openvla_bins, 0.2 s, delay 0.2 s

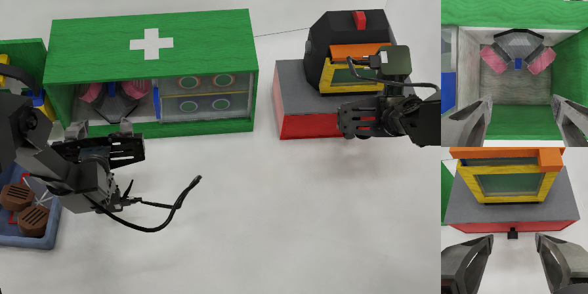R 263 -58 867, -3 -13 99, 100 -2 3, 59. L -208 -43 862, -8 -55 83, -100 7 -5, 59. Camera 826, 0 -55 -83

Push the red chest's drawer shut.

128 128 128 128 128 128 220 128 129 126 128 127 129 220
